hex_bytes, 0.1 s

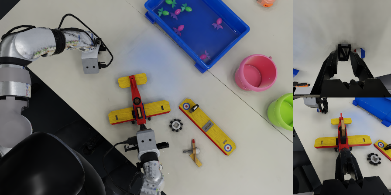R -8 827 13, -18 58 80, 98 2 21, 0. L -173 891 284, -1 99 17, -100 -1 -4, 28. Camera 905, 0 99 13, 100 0 0

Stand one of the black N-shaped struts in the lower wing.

800800800800800800FFF800800800800800800FFF
